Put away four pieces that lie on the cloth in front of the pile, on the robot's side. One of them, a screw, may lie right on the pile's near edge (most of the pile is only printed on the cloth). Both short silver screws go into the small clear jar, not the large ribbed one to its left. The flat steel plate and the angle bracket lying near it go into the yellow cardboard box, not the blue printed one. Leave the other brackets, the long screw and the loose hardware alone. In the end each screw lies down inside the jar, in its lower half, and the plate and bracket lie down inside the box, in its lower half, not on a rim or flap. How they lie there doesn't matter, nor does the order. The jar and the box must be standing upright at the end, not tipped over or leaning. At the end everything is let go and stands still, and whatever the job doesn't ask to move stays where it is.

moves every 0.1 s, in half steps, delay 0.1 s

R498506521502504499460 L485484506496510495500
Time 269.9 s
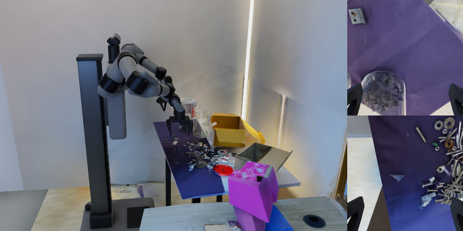C520 R512671644500600499599500511090e467585584 L498671734500600499421501561089e431582784

R499512540504508499460 L470470511493522492500
R494520579508510500471 L455450526491534484500
R492526600511512501491 L454440535489542476500
R489532618513514500500e568588559 L451438539492546473500
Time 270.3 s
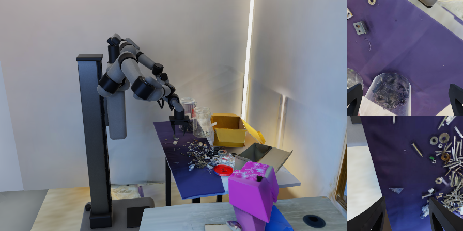C520 R511674654501600502600499505045e473592588 L492664735507599491435512575089e422573782

R487536619513516500500e560598568 L456442542494546473500
R490536615513514500500 L460444535493548471500
R491536617513514502500 L465446536493546471500e420470457
R482546610512514505500 L468446532497546470500e421486459
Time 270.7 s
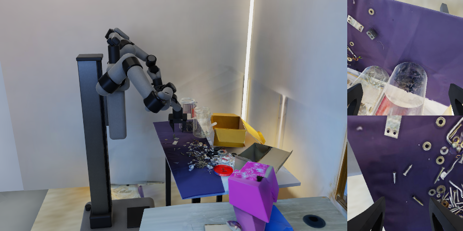C520 R510680677503599511600498494045e483612601 L484654742522595480468527591089e407558774

R486548606511514503500 L483438534499550461500
R486562573507510504500 L487438527499546461500
R494570543503506503500 L473456527502536470500
R500566513 L484466517501526475500
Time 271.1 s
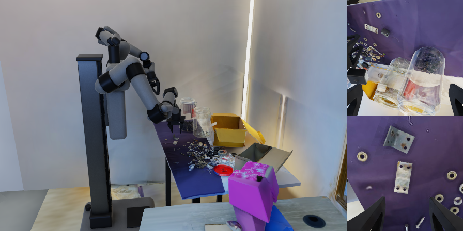C520 R508690695502598518599500486045e485629614 L479645748535588469507531595089e394556767

R500554500 L491472513501518481500e459516483
R502526499 L493486506499510490500e473518493
R506510498e504492501 L504486505503504495500
R504502499e506490500 L505492494
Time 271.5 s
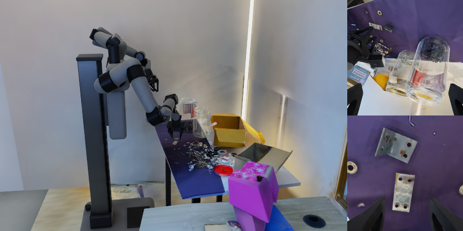C520 R508699696502598518599501485045e483632616 L476641751541585466520529594089e388557764

L503496495
R503500497 L501496498
L499496498
hold
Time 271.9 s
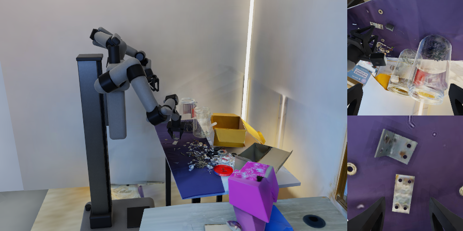C520 R508699696502598518599501485045e484632616 L477641750541585465521529594089e388557764

hold
hold
hold
R494506495500502500491
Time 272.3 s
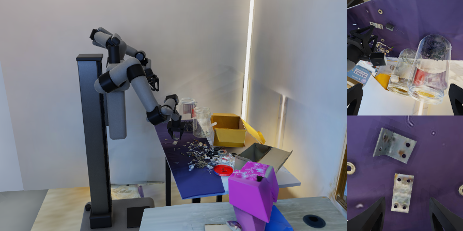C520 R508699696502598518599501485045e484632616 L477641750541585465521528594089e388557764

R489512493500504500491
R487518491500504500495
R485520492
R493520496
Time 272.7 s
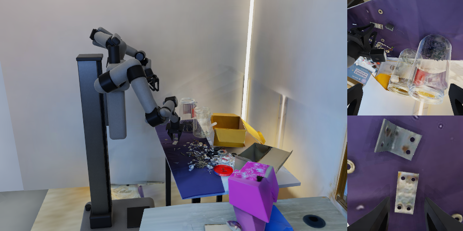C520 R507702694502598517599501483035e482633616 L477641750540585465521528594089e388557764

R500522500e504494499
R502514501e506490500
R501504498
hold
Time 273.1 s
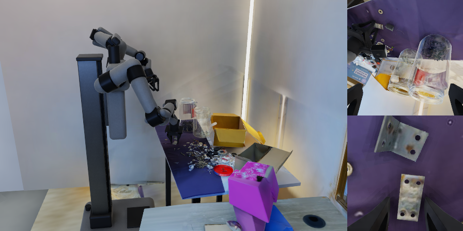C520 R506705694503598518599500483035e482633616 L477641750540585465521528594089e388557764

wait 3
R500502500
R500504500
hold
hold
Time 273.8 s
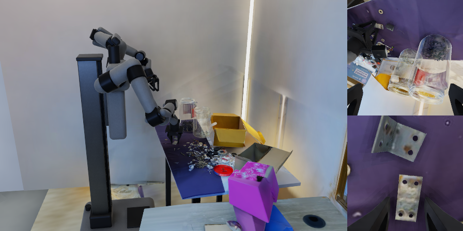C520 R506705695503598518599500483035e482633616 L477641750540585465521528594089e388557764

R500502500500500500465
R500502500500500500465
R500502500500500500479
R500502500500500500479
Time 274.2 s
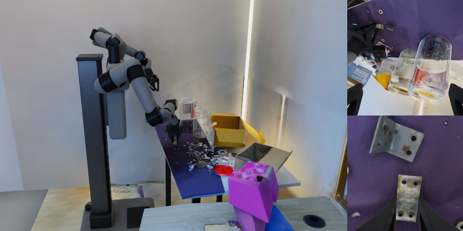C520 R507705695503598518598500483022e483633615 L477641750540585465521528594089e388557764

R500500500500500500479
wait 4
R506476498
R512452499501500498490
R534422494503498491490
R563402494506496484490
R583404486503496482490e538404480
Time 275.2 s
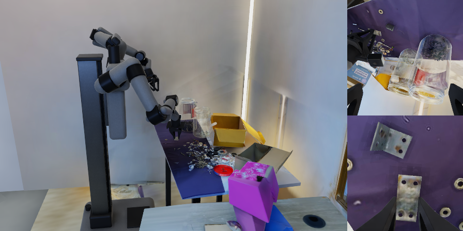C520 R511695694507598520599496484022e484628614 L477641750540585465521528594089e388557764

R593410489503494482490e538396487
R610418490501496481490
R609434488499498484490
R615444495497498484490
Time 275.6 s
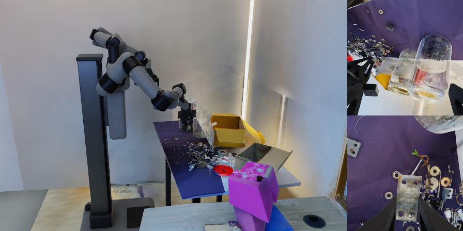C520 R530679693517596522598485487022e491611612 L477641750540585465521528594089e388557764

R619450500497498484490
R623454507497496484490
R616464511499496488490
R612468511499498488490
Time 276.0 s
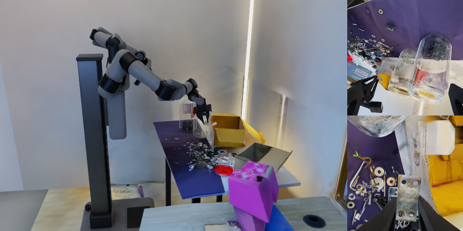C520 R554671691527594520596476488022e495601618 L477641750540585465521528594089e388557764

R600474512499498490490
R575478515500496492490
R554482513500496494490
R524490512
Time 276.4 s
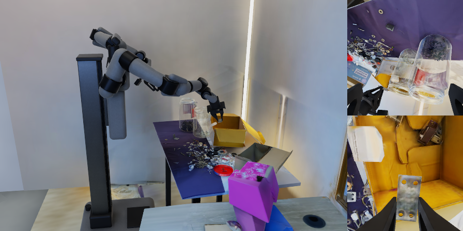C520 R572668691532593519595469490022e498597626 L477641750540585465521528594089e388557764

R507492508
R500494506
R500496506
R500496506
R499494504
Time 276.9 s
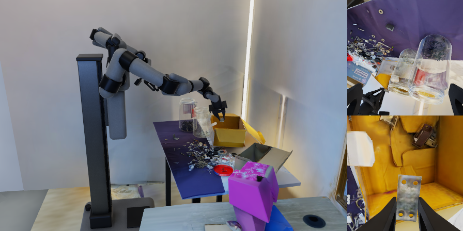C520 R574667692533592519594469490022e498597628 L477641750540585465521528594089e388557764

R501496502
hold
hold
hold
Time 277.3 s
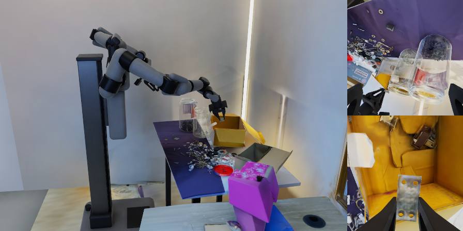C520 R575667693533592520594469490022e498597628 L477641750540585465521528594089e388557764

R521522502501502496490
R543544506502504491490
R561576509500504487490
R569594515502504485490
R558596520502504485490
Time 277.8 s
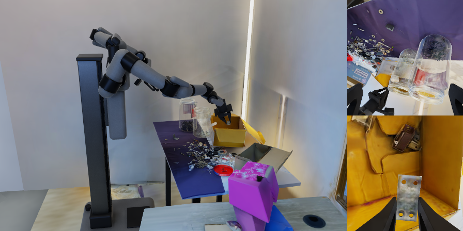C520 R586675693541589519591461488022e499603636 L477641750540585465521528594089e388557764

R547584526502504485490
R527572529502500485490
R509568531502500487490
R499546523502498493515
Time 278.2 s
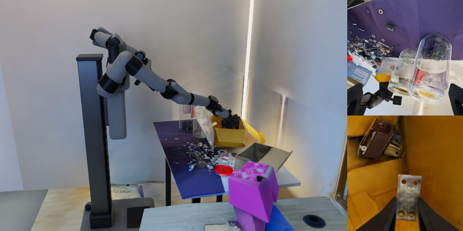C520 R598689694553583518585449485022e499611653 L477641750540585465521528594089e388557764

R486528517502500499515
R491512505500500500514
hold
hold
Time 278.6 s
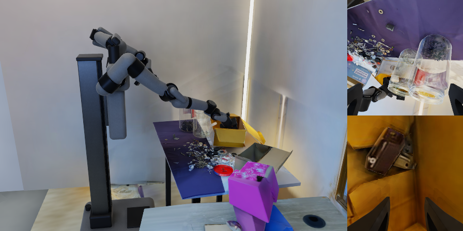C520 R597694696554582519584448485036e498615656 L477641750540585465521528594089e388557764

hold
hold
hold
hold
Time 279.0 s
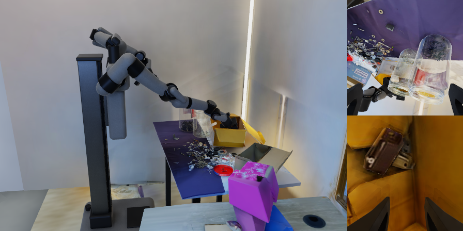C520 R597694696554582519584448485036e498614656 L477641750540585465521528594089e388557764

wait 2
R487478500498494509500
R474456497497490518500
R479426492496486516500
R494438487498490507500
R480446483497488511500
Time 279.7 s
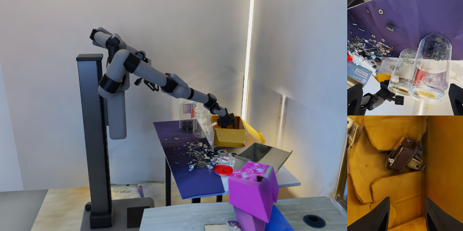C520 R591686698544587522590456492036e498602655 L477641750540585465521528594089e388557764

R445450483496478520500
R430436481496472520500
R427440474493470512515
R420458469492470507515
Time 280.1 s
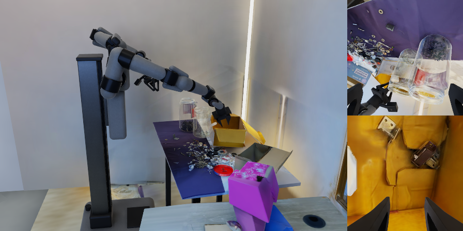C520 R579676697530592526594467509039e498591642 L477641750540585465521528594089e388557764

R401480481489464505508
R391490491488460503500
R387498498488460501500
R387502504485460500500
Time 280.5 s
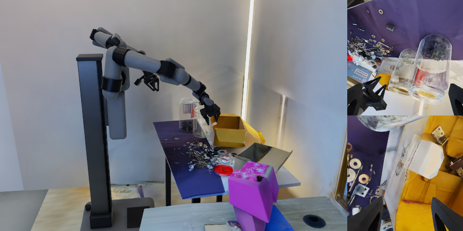C520 R558673695519595525590473535050e495579630 L477641750540585465521528594089e388557764

R386516511483458499500
R385522521484458501500e494486500
R385532534480460504500e502500520
R384542539478460509500
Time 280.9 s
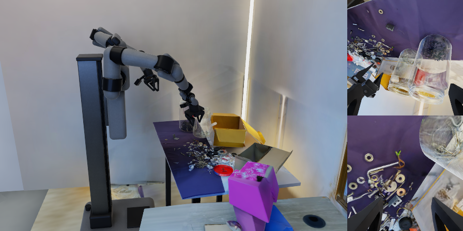C520 R535677698513597519576478561050e493574629 L477641750540585465521528594089e388557764

R383554547476460511500
R385558555476462511500
R406570549483468511500
R422586538486474510500
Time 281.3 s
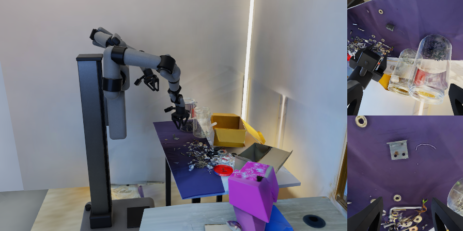C520 R513687707503600506559493581050e495578640 L477641750540585465521528594089e388557764

R464580513491488505500
R483564505495496504500
R496534501
R499514498e502516493
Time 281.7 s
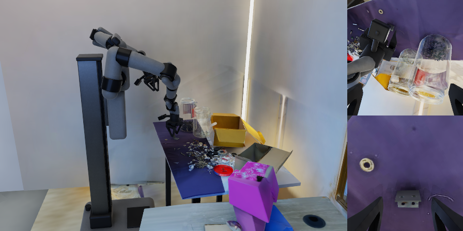C520 R506700710499600501553500585050e496588648 L477641750540585465521528594089e388557764

R498504499e502508491
R496504495
hold
hold
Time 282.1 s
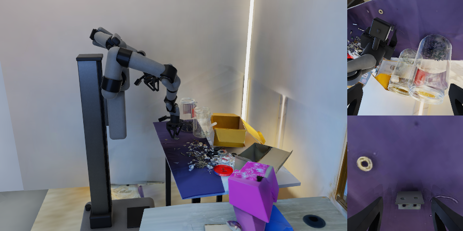C520 R506701710500600500553500585050e496589647 L477641750540585465521528594089e388557764

hold
hold
hold
hold
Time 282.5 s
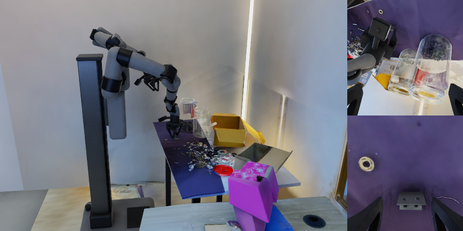C520 R506702709500600500552501585050e496590647 L477641750540585465521528594089e388557764

hold
R505508503500498500500
R510514505
R506518505
R501516504
R497510505502498501460
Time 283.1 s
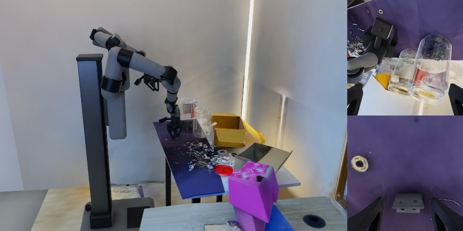C520 R507704710500600499552501585050e496591647 L477641750540585465521528594089e388557764

R499504504502498499460
R502500501500498500465
R502500501500498500477
R503500503502498499477
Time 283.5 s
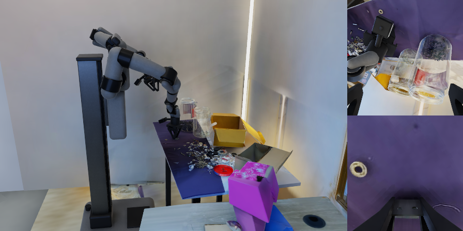C520 R506704710499600500552501586025e496592648 L477641750540585465521528594089e388557764

R502500501502500499477
hold
hold
hold
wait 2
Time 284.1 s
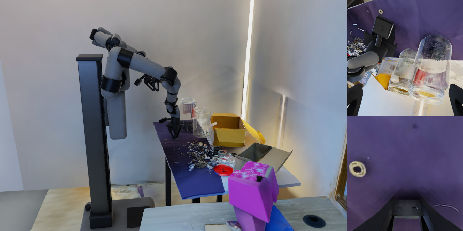C520 R506704710499600500551500586024e496592647 L477641750540585465521529594089e388557764

hold
R507472496501502498490
R514444492503506497490
R546414472507518494490
R577398463513528488490
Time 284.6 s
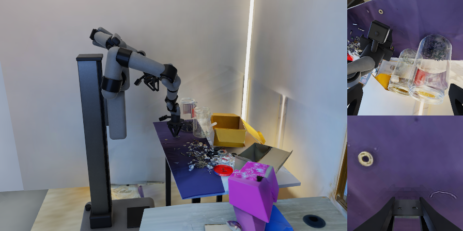C520 R508698709499600502553498585024e496587644 L477641750540585465521529594089e388557764

R603400447514536485490
R606410443515538487490
R611424452516540489490
R613436460515542494490
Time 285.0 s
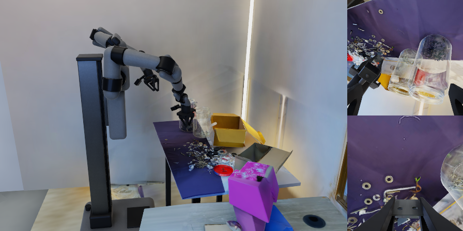C520 R527679701510599512571485569024e494576632 L477641750540585465521529594089e388557764

R623458470514544498490e504520472
R631472472513546500490e512536486
R617500474511542503490
R607514481510540505490
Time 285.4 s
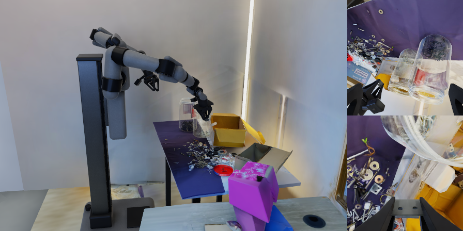C520 R554668697519596520587474542024e495579629 L477641750540585465521529594089e388557764

R593528497511538507490
R592532508512536505490
R583554513511534501490
R577574515512536497490
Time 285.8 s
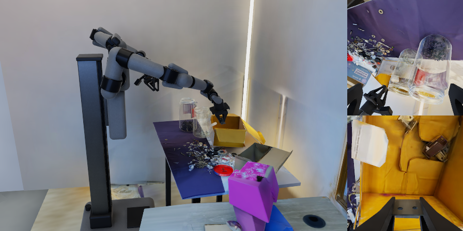C520 R580673693525594521596472510024e498591640 L477641750540585465521529594089e388557764

R557588523510530493490
R538584530509522489490
R509562531507510496490e497550547
R496558522505508496490
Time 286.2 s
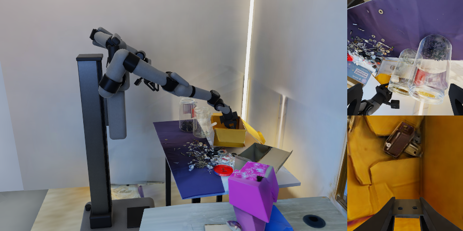C520 R592685694536591521593466491024e499602655 L477641750540585465521529594089e388557764

R508556514504512493490
R506540505503510495517
R489526505501502502517
R492504509501498502515
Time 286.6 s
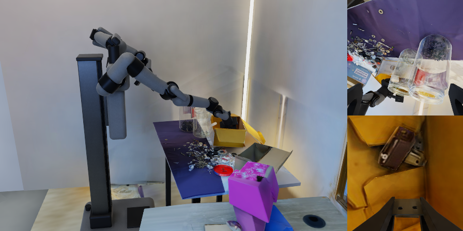C520 R593694696541589521591462485031e498613655 L477641750540585465521529594089e388557764

R501494504
R501496502
hold
hold
